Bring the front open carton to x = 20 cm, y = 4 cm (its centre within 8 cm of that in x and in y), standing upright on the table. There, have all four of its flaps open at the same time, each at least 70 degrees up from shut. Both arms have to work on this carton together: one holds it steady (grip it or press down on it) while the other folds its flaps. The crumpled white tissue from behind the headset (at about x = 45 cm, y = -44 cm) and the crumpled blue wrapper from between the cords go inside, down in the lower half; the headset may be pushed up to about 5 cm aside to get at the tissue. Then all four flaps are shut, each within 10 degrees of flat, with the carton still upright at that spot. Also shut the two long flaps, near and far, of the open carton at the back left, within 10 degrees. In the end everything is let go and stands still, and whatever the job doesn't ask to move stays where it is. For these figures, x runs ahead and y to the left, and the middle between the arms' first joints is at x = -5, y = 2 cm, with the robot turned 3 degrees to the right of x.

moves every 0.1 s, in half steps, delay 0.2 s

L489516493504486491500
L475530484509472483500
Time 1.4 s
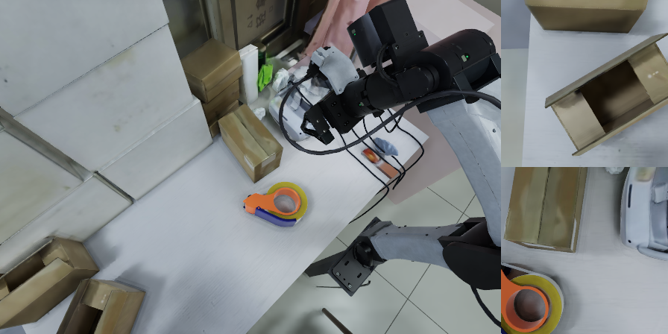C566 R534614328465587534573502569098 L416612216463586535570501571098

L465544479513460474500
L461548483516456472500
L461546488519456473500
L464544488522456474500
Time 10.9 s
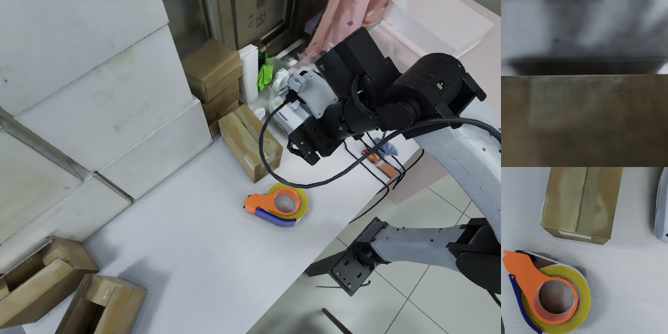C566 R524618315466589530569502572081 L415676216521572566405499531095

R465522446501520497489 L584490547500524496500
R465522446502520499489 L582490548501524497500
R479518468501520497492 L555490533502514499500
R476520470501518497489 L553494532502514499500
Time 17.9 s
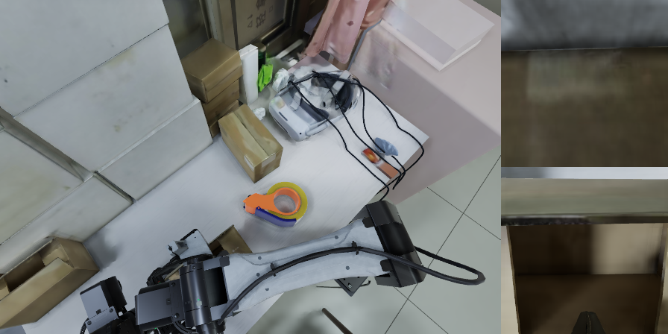C566 R484656252492598516577496564000 L465676250556571543438501579095

R481488543495508503500
R468492557496506500500
R454494570
R451500567
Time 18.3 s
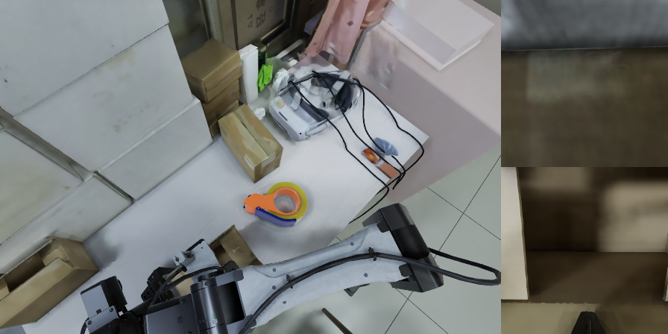C566 R483654253489598514579500562000 L465676251556570543439501579095

R458504560497494495500
R459502562499494494500
R461502566499494494500
R464500562499494494500
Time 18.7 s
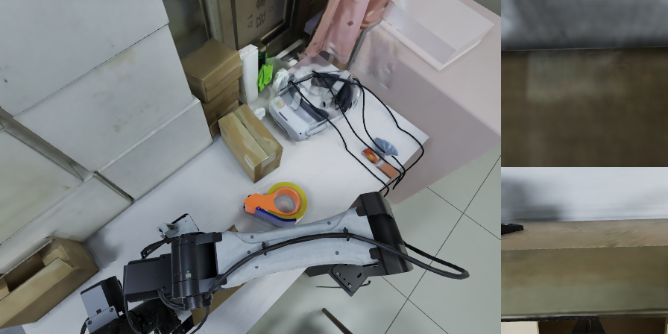C566 R473654264488598514580501560000 L465676251556570543439501579095

R502506520495494491520
R538512474491494489520
R556512450490494487513
R559518441488496491518
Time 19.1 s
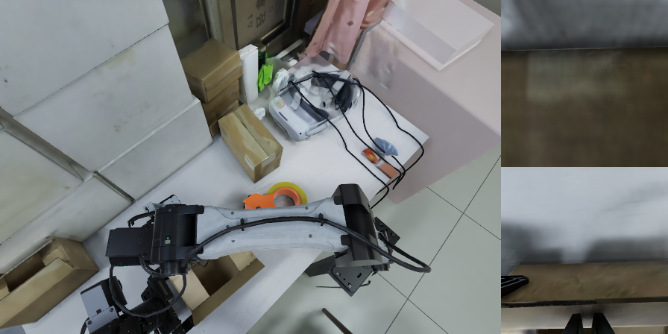C566 R469655270489598514579500561019 L465676251556570543439501579095

R549514449489500497518
R535528469491504500522
R520542482493506504514
R507532492494506506514
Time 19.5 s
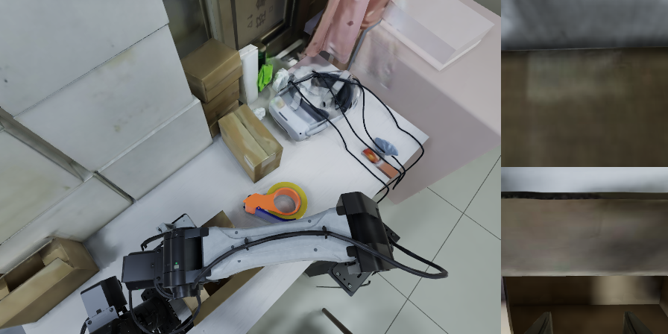C566 R477661262496599510577496564042 L465676251556570543439501579095

R502512495495504507508
R497488495496502509523
R502482496495502507520
R501476493494502506527
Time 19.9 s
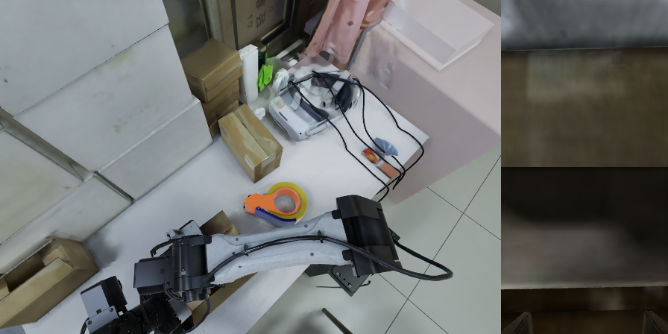C566 R479667262497599511578495563062 L465676251556570543439501579095

R501472493494502506526
R501462493494502506533
R503468494494502501529
R500486491501502497509
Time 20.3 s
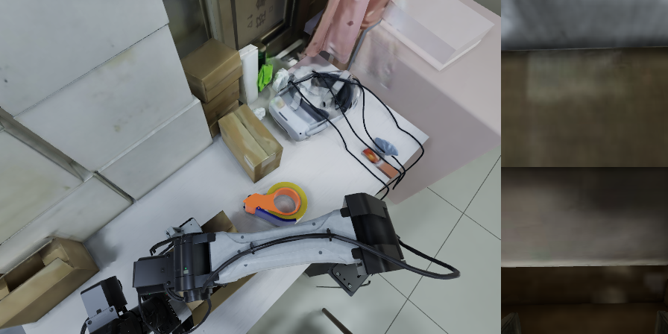C566 R478659261491599509578501563089 L465676251556570543439501579095

R498470488506502499500
R489468481505502502500
R485478481506502499500
R484496484504504495500
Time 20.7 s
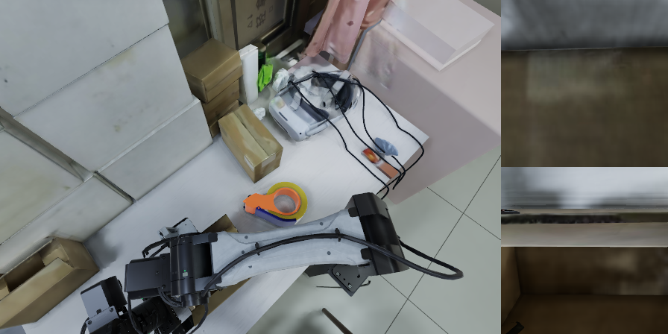C566 R475655258488599509577503563097 L465676251556570543438501579095

R485504486505504493500
R520504511503504494500
R551500538504504495500
R566498552504504495500
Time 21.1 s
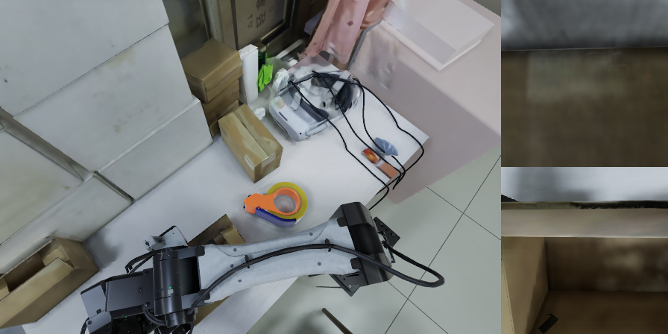C566 R470655255489599510577502563097 L465676251556570543438501579095

R569482560
R563474566502500508500
R559480559501498506500
R542446545513498511500
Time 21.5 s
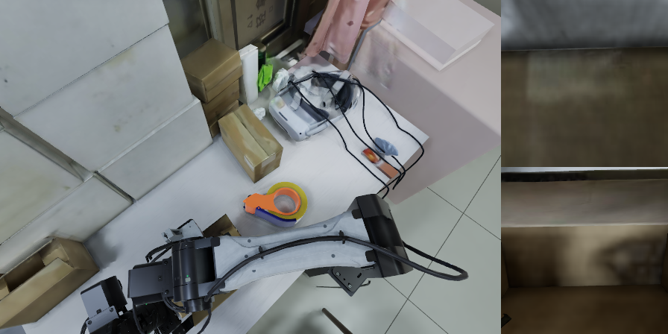C566 R481656261492599511579499562097 L465676251556570543438501579095

R519412529524498521500
R532416537522500518495
R553430553514504513495
R573456571509508504492
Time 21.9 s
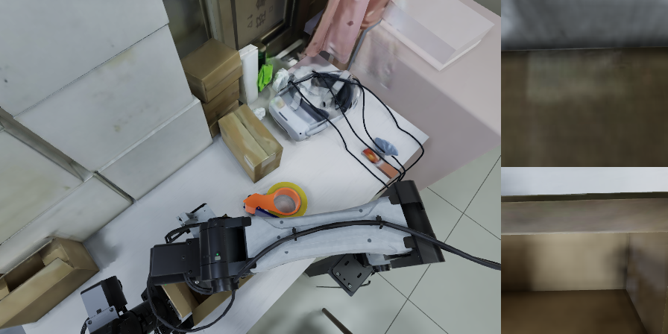C566 R485648266485597517578501563096 L465676251556570543438501579095

R584480579508508498492
R585494576506506494492
R584494572504504495492
R563494554503502498492
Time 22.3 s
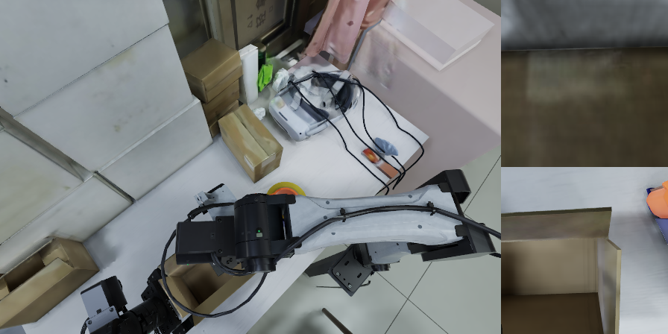C566 R495643276483597520581502558085 L465676251556570543438501579095

R563492550502500499492
R566496552501500497492
R576498560501502497492
R561496546499500498494
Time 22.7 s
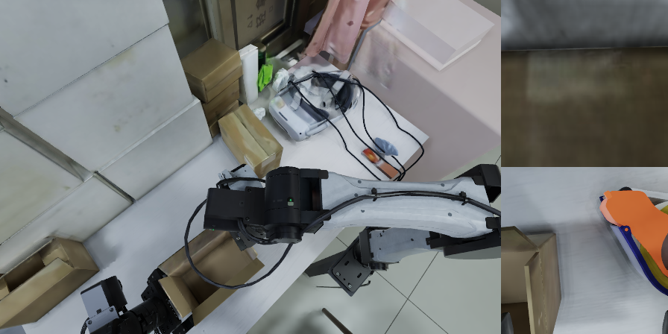C566 R504642285485596522583500556073 L465676251556570543438501579095

R561496539497498499492
R565500541497498499492
R577502551496500498492
R560500537497498499494
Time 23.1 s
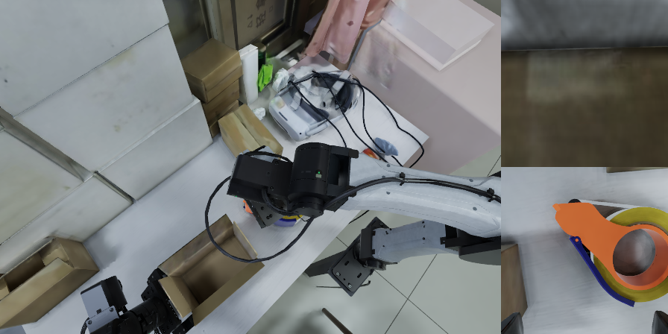C566 R513641294486596523585500553062 L465676251556570543438501579095

R557502532497496499492
R564508532496496498492
R578508543496500498492
R559504531497498499495
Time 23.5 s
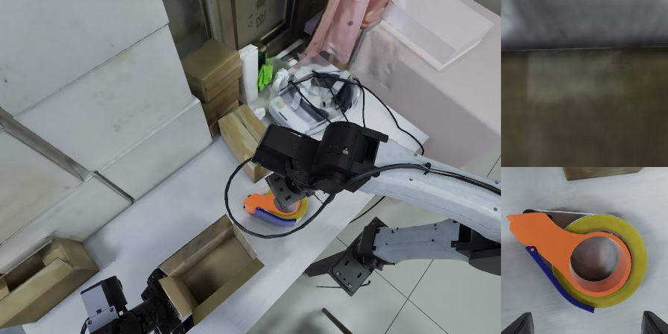C566 R522641303487596523587499549052 L465676251556570543438501579095

R558506525497494502495
R562510524496492500500
R575512535496496500500
R555508524498494501500
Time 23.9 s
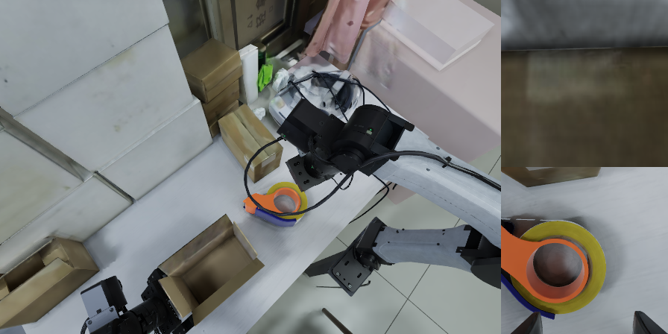C566 R532641310489597523589499546045 L465676251556570543438501579095

R552510519499492503500
R556514521498492504500
R572514533498496504500
R551510524500494504500
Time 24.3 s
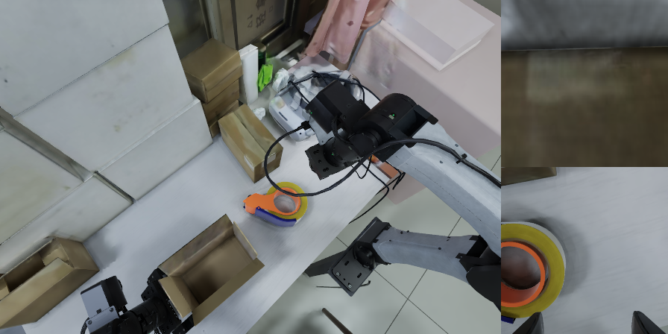C566 R543642316490597523590499543045 L465676251556570543438501579095

R547512522500490504500
R551514521500490504500
R568516530500494504500
R549514521500492504500
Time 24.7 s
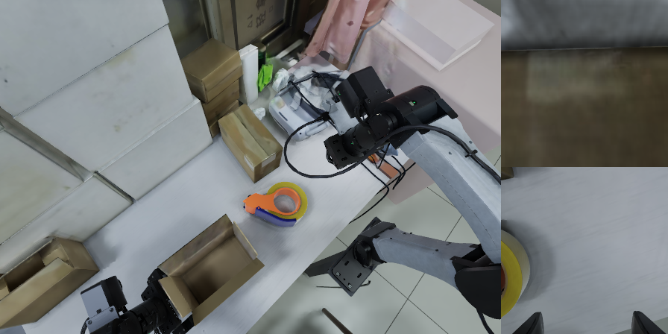C566 R553644322491597522591499541045 L465676251556570543438501579095

R544516521500490504500
R549520525498490505500
R565522534498494505500
R547520526500494504500
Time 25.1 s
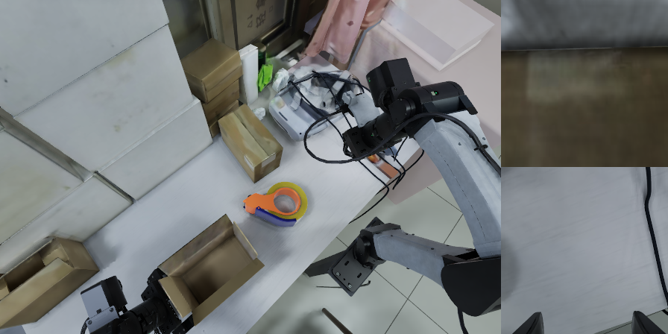C566 R564645327492597523592498539045 L465676251556570543438501579095

R543516526501492506500
R547512531504492507500
R563514538504496507500
R547506533506494506500
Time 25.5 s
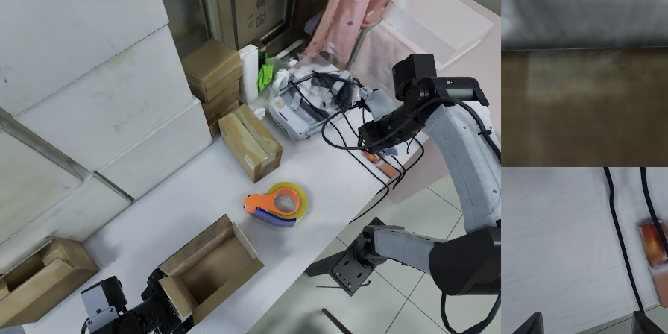C566 R574648331493598520593499537045 L465676251556570543438501579095

R545500539507492505500
R550498540507494505500
R561502546507496505500
R548504535507498505500
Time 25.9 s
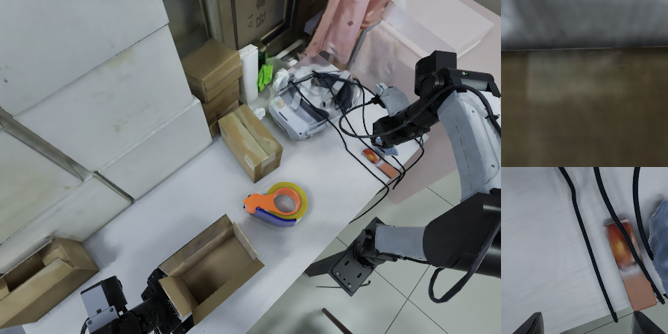C566 R585651337493598520593500535045 L465676251556570543438501579095

R538502531507496505500
R531498526507496505500
R532496528507496505500
R527498524506498506500
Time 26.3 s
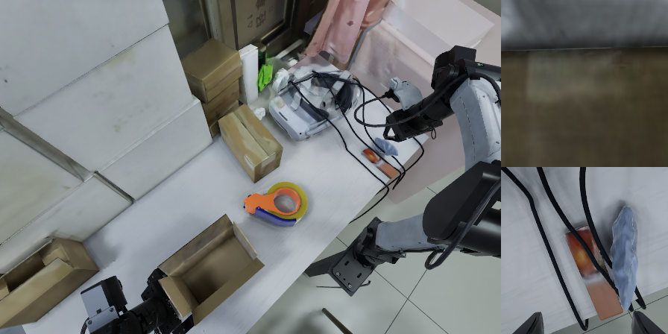C566 R592652341493598520594500534045 L465676251556570543438501579095

R520498519506498506500
R515498514506498506500
R511496512506498506500
R511496512506498506500
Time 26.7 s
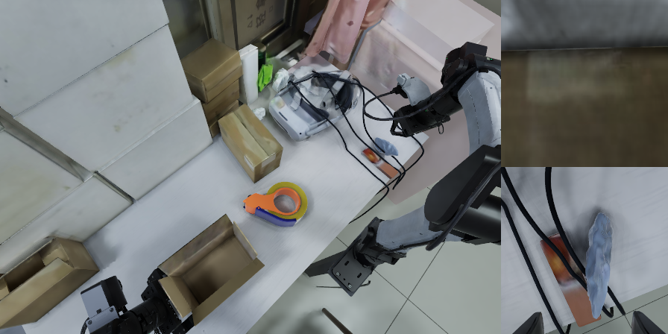C566 R598653344493598520594499534045 L465676251556570543438501579095

R512496514506498506500
R512496514506498506500
R508496509506498506500
R501496506506498506500
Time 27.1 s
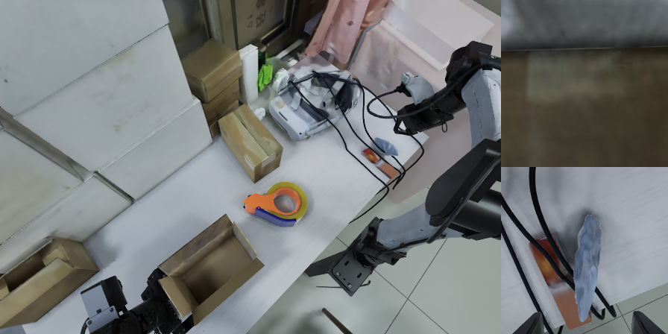C566 R601654346494598520594499534045 L465676251556570543438501579095

R498494504504498507500
R498494504504498507500
R497496502504498507500
R496496500504500507500
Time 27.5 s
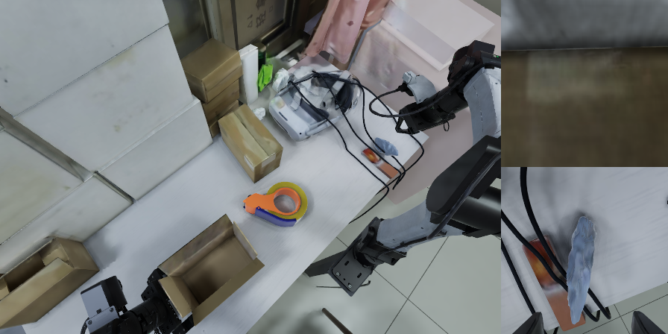C566 R601654346494598521594499534045 L465676251556570543438501579095

R496496500503500505500
R496498500
R497498499
hold
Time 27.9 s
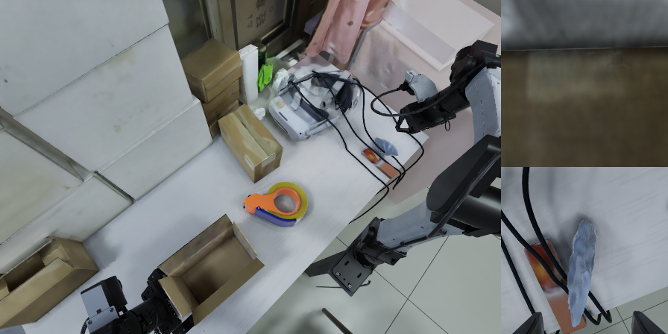C566 R601653347491597522594501534045 L465676251556570543438501579095

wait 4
R502526503496504505500
R503556510491508512500
R503584514483512519500
R504604516478516522500
